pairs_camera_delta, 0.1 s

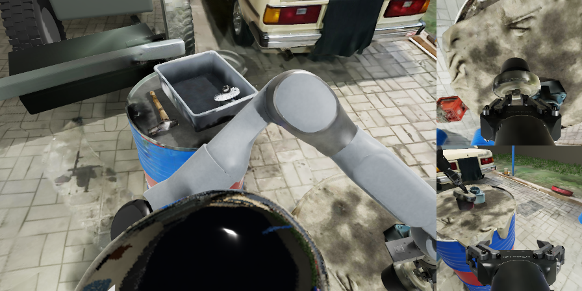R 503 599 406, 47 -13 87, 82 44 -37, 102. L 510 319 705, 38 58 72, -9 -75 65, 20. Camera 866, 0 -66 -75

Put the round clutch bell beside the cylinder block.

L: position x=+1 y=+16 z=+19 rotation rx=-0.8 ry=+0.0 rz=-0.3 grip=-20
